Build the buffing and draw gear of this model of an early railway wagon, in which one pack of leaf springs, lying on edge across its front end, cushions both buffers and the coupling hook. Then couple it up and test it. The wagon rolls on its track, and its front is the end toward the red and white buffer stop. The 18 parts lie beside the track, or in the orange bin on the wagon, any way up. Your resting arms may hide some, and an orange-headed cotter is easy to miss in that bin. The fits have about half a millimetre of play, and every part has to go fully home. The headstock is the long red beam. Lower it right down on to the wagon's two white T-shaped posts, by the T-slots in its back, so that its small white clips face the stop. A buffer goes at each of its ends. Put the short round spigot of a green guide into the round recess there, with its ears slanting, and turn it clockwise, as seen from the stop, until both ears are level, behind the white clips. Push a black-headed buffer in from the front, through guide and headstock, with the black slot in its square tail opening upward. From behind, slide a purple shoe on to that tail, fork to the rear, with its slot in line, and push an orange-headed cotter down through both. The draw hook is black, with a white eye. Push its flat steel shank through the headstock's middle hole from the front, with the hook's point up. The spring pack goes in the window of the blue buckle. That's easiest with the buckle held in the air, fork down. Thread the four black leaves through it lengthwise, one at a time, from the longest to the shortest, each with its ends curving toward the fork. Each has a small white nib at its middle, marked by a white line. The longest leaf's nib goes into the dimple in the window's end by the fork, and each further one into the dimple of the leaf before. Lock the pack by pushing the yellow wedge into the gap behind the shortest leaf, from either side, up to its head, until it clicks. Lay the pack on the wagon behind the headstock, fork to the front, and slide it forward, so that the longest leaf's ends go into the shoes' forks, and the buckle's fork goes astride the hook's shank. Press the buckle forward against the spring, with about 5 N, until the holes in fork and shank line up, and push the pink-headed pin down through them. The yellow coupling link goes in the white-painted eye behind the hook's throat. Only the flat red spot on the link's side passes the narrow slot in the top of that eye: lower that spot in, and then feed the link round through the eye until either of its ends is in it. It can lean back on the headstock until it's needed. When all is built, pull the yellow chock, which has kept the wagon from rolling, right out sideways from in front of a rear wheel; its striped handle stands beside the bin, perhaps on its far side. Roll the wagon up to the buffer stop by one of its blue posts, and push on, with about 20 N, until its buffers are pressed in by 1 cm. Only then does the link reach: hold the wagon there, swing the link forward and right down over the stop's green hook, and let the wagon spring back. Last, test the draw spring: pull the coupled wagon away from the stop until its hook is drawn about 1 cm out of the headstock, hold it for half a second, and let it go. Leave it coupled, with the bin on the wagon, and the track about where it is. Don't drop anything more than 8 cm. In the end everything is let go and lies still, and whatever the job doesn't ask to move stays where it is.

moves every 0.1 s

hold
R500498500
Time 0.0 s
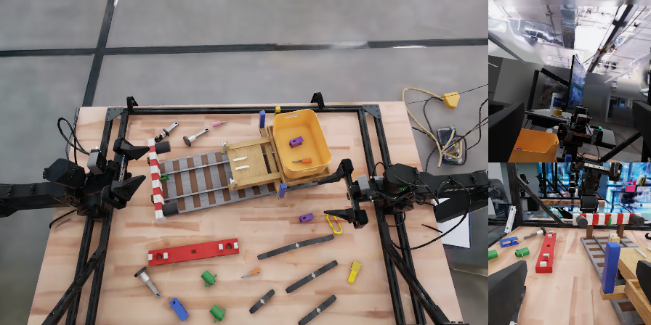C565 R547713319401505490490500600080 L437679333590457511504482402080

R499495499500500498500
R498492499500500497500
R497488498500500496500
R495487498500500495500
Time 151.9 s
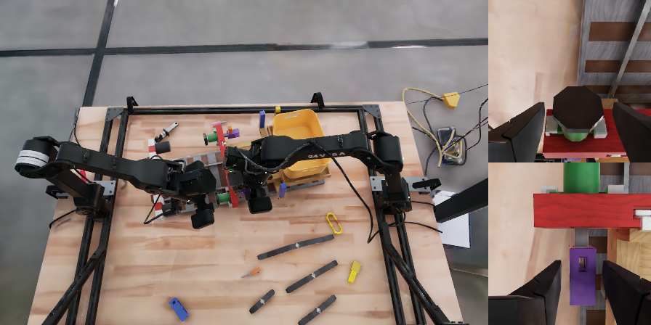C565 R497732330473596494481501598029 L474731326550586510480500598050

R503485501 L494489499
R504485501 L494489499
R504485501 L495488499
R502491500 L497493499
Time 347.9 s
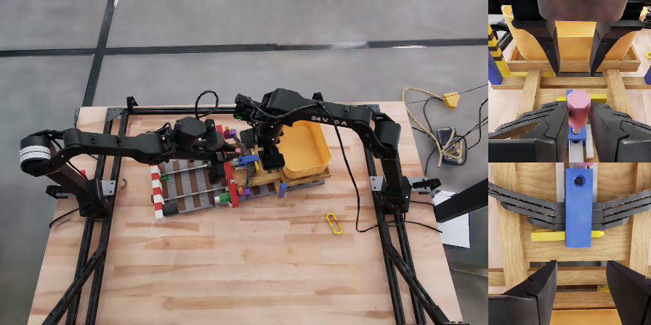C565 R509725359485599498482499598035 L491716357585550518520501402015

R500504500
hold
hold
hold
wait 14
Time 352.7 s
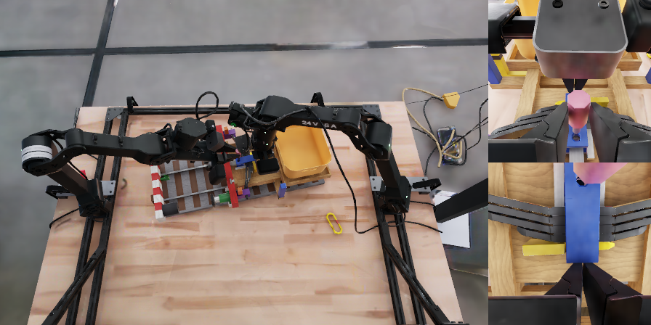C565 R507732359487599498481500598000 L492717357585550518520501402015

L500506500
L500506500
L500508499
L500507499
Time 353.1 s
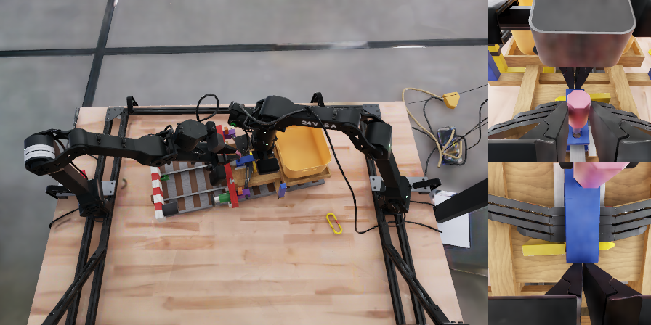C565 R507732359487599498481500598000 L492719357585550518520501402015

L500506500
L500505500
L500506500
L500506500
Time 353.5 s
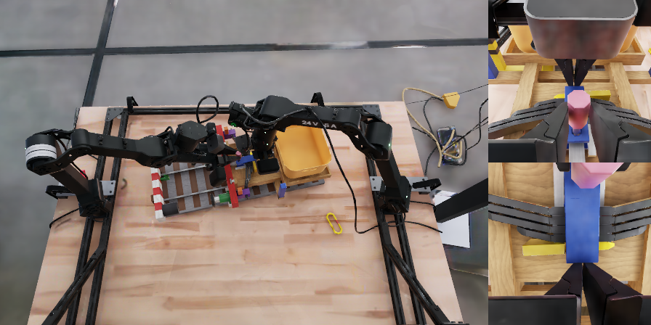C565 R507732359487599498481500598000 L492720357585549518520501402015

L500506500
L499508500
L500505500
L500505499
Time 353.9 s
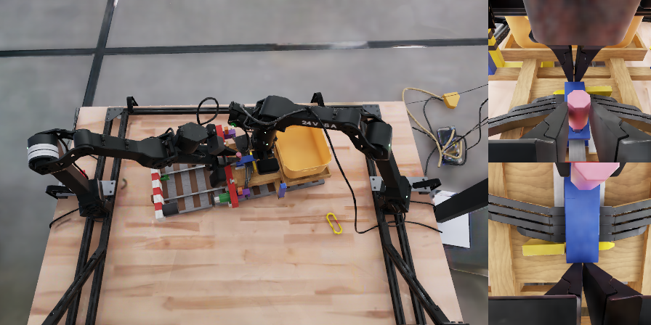C565 R507732359487599498481500598000 L492722357585549518520501402015

L500506500
L500506500
L500505500
L500505499
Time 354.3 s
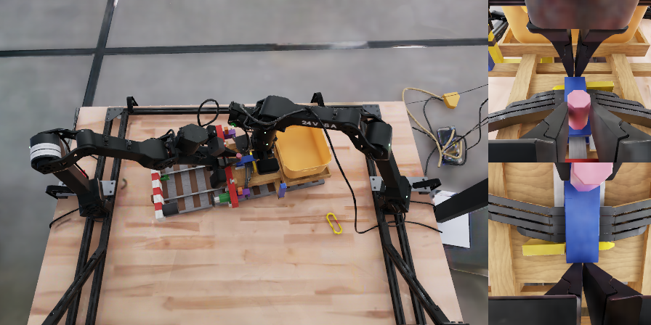C565 R507732359487599498481500598000 L492724357585550518520501402015

L500505500
L501503499
hold
hold
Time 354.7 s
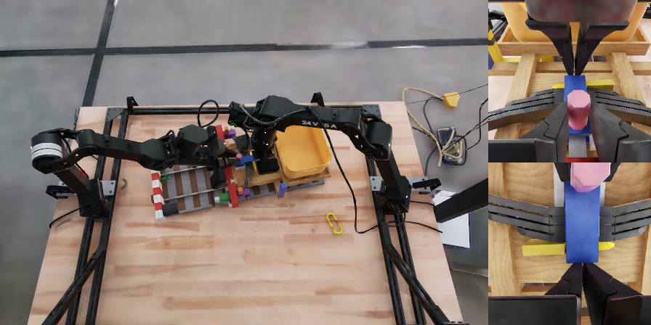C565 R507732359487599498481500598000 L492725357585549518520501402015

hold
R503500500 L500501500500501501514
R506499501 L500501501500500501514
R506494501 L500502500500500501512
R505489502
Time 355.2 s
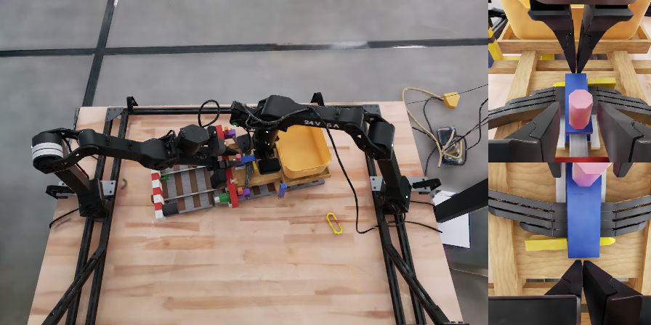C565 R507730359486599497481500598000 L492725357585550518520501402027

R503487501
R503488501
R503489500
R502493501
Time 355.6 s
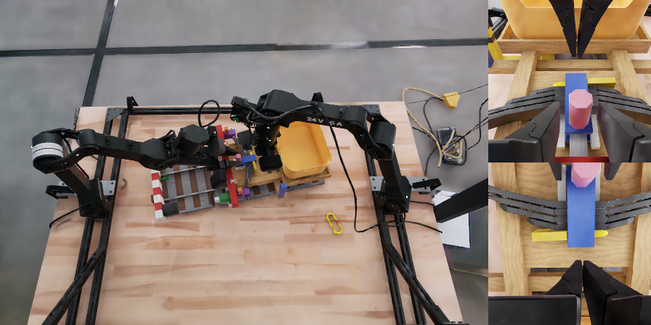C565 R508726359486599498481500598000 L492725357585550518520501402027

R502498501 L497498499
R502501501 L494496499
L493497498
L494497499
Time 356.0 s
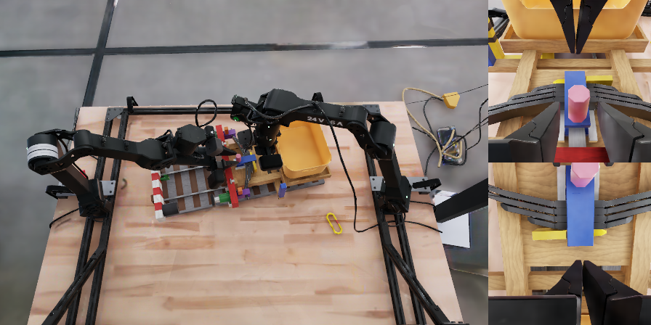C565 R508726359486599498481500598000 L490724356585550518520501402027

L495497499
L495498499
L496498499
L496498500
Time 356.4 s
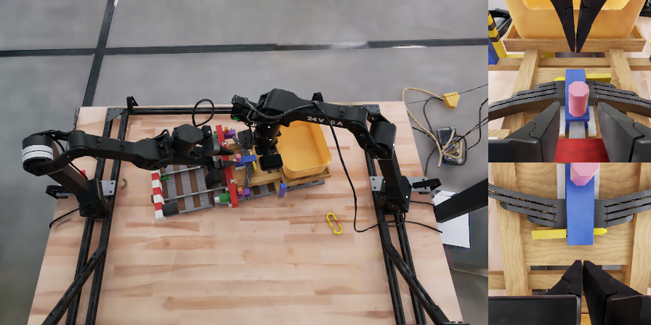C565 R508726359486599497481500598000 L488723356584550518520501402027

L496498499
L496498499
L496498499
L496498499
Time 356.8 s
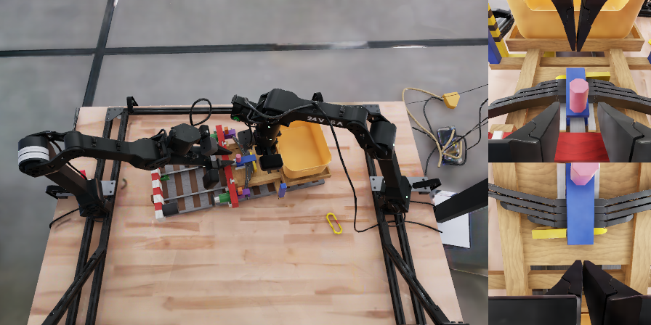C565 R508726359486599497481500598000 L487722356584550518521501402027

L496499499
L496498499
L496498499
L496498499
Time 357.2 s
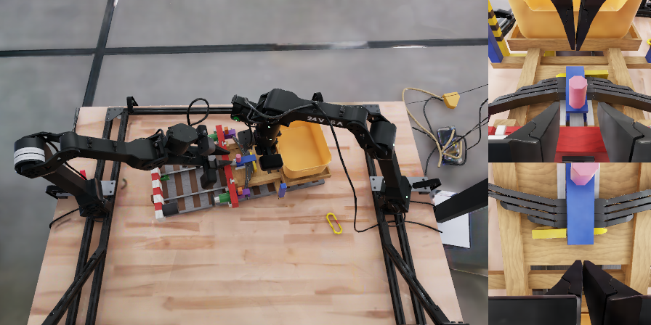C565 R508726359486599497481500598000 L485721356584550518521501402027

L496499499
L498499500
hold
hold
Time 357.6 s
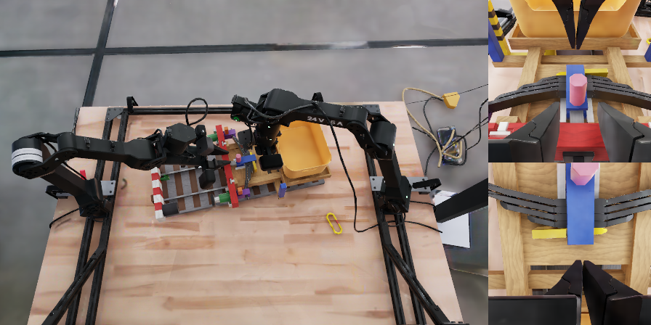C565 R508726359486599497481500598000 L484721356584550518520501402027

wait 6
R504496490
R516485467500499498500
R532471442499498497500
R548466429499497496500
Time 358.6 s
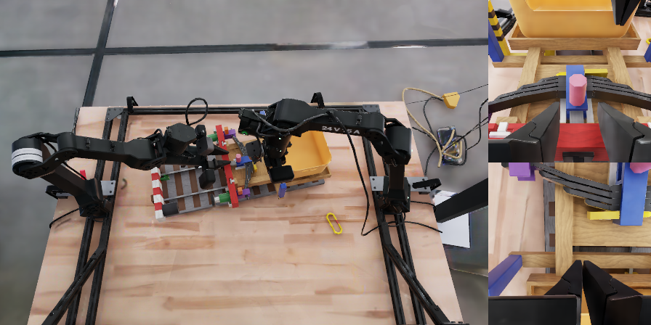C565 R517718343489599497479501598000 L484721356584550518520501402027

R557470433499497496500
R555478447500498497500
R539487469500499498500
R517495488
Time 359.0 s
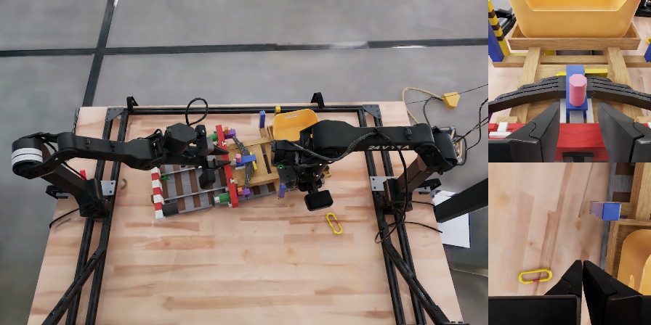C565 R535710325493600496477502597000 L484721356584550518520501402027

R503499498
hold
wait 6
R501502498
R505508492500500499500
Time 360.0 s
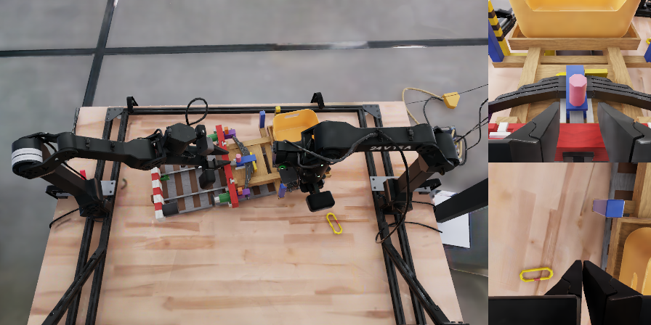C565 R536710324494600496476502597000 L484721356584550518520501402027

R510517483
R517526475500499498500
R523533471500498498500
R529538470501498498500
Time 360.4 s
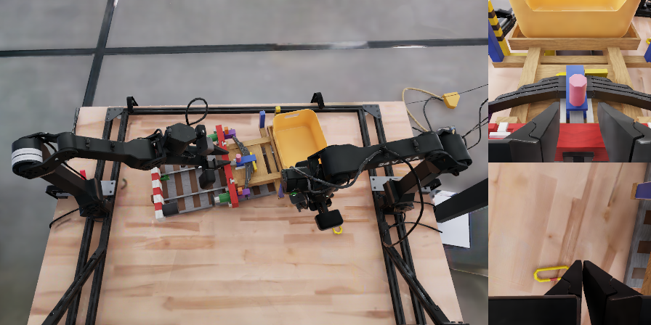C565 R543721314496600497474502597000 L484721356584550518520501402027

R535540472501498498500
R539541476501499498500
R540541481501499498500
R538538486501499498500
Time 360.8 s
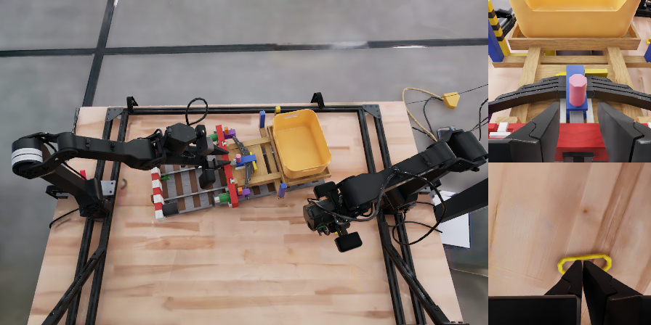C565 R559737305499600499472501596000 L484721356584550518520501402027

R533532491501499499500
R526524495501499499500
R516515498
R506506499
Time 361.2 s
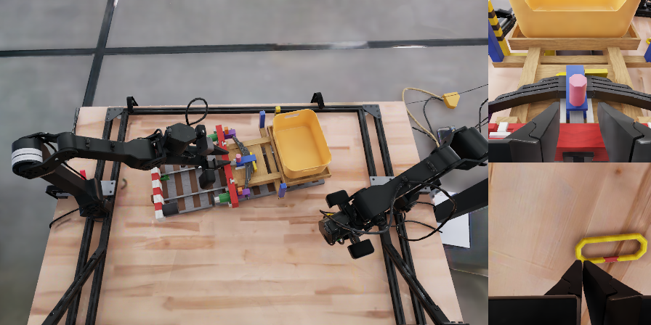C565 R568745303500600500471500596000 L484721356584550518520501402027

hold
hold
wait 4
R500505500500499500519
R501510501500498500519
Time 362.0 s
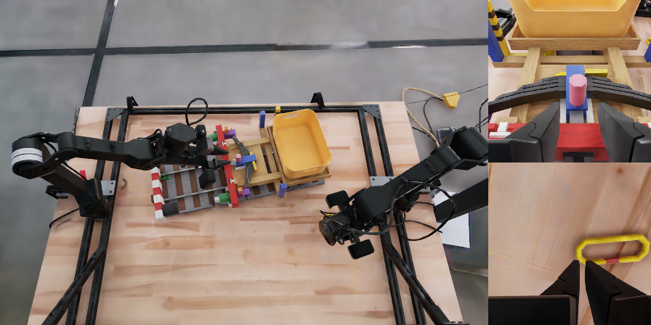C565 R568747303500600500471500596010 L484721356584550518520501402027

R501519501500498500518
R501525500500498500505
R500521500
R500513500
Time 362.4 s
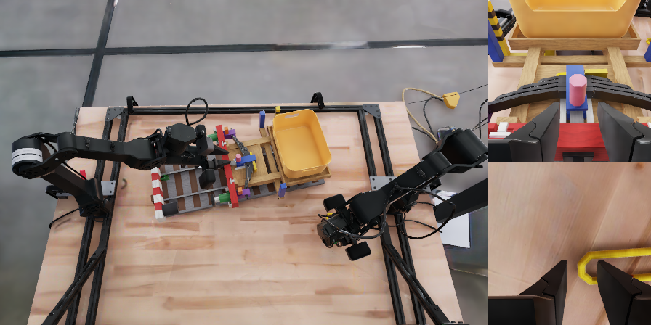C565 R568754303500600500469500595021 L484721356584550518520501402027

R500505500
hold
hold
hold
